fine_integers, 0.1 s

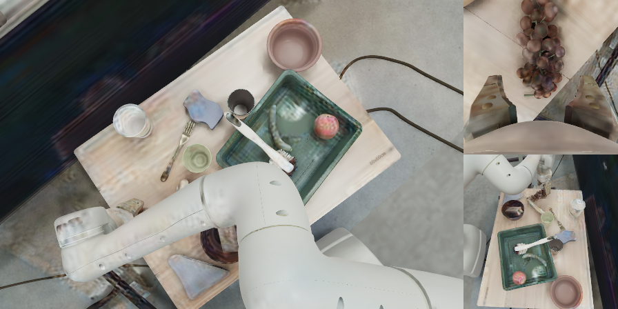R 630 328 54, 0 0 -100, -53 85 0, 93. Camera 535 35 888, 8 -5 -100, -63 -78 -1
63028,32839,5365,-8629,30185,27,9264

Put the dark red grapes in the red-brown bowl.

63039,32849,3872,-8619,30191,20,9219
